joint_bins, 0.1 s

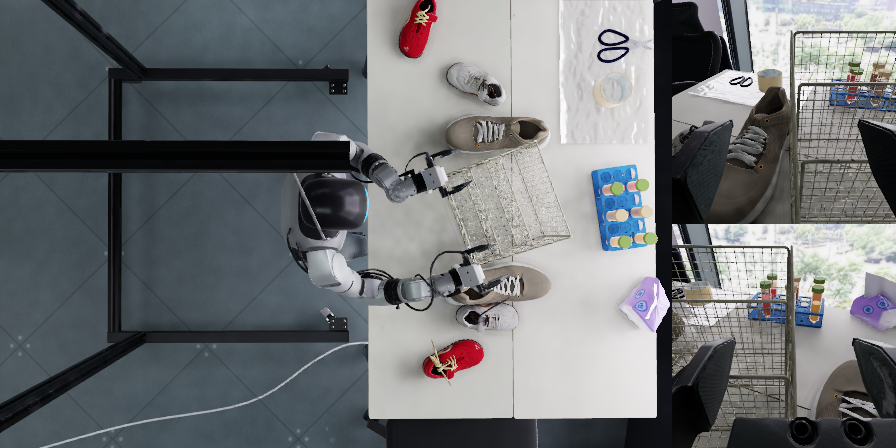R joints -45 -23 -6 -10 25 48 11, 431 -121 207, 92 37 -10, 37 -93 -1, 74. L joints -35 5 -23 -38 -26 54 73, 338 111 206, 93 37 -5, 37 -93 -1, 74. Camera -3 -57 1976, 2 1 -100, 100 1 2

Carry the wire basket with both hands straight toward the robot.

121 131 132 146 124 120 129 199 124 130 134 140 126 122 121 197
